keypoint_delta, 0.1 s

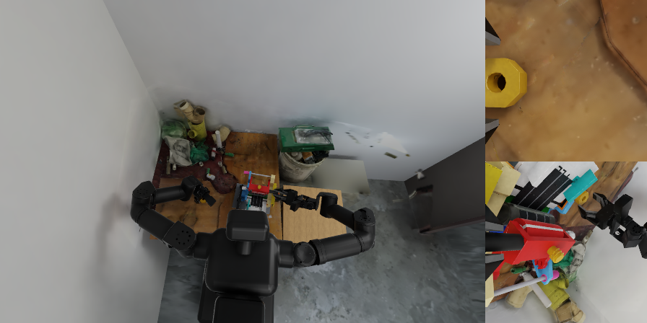R 225 1210 431, -85 31 43, 13 -66 74, 23. L -238 1376 450, -1 100 1, -68 0 -74, 71. Camera 1424, 2 88 47, 100 -2 0

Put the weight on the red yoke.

R500500500501496504500502497 L499511499499500495505499502
